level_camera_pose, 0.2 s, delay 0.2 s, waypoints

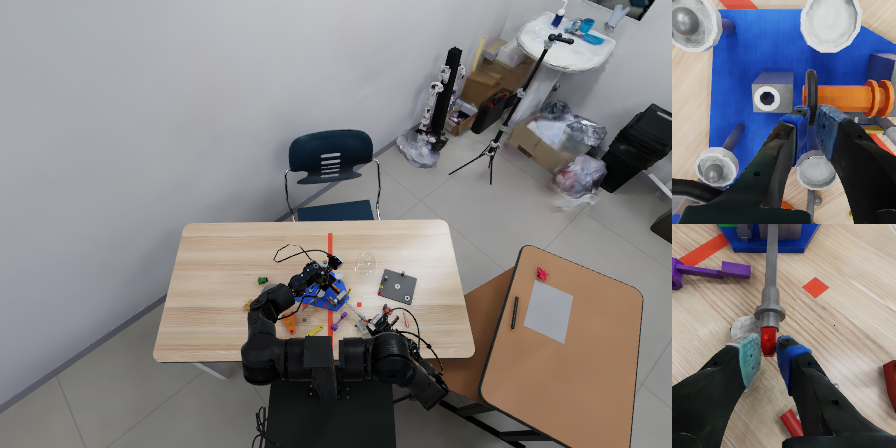R 109 1318 381, -61 50 61, 71 -1 71, 9. L -41 1276 523, 19 96 20, 72 0 -70, 6. Camera 1359, -1 85 53, 100 1 0
R527829345439550561571499571009 L490819381519596520572500430006

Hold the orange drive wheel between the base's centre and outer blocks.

R527829345439551561570499571000 L490823380519597518572499430000
